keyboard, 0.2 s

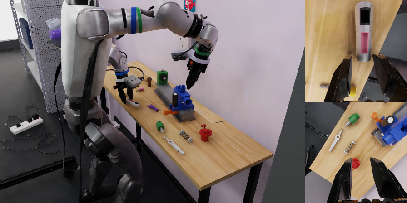R 128 394 833, -25 97 4, 38 6 92, 28. L -106 570 1045, 19 97 -16, -66 1 -75, 32. Camera 585, 0 48 88, 100 0 0

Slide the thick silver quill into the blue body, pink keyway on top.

L> a1 x5
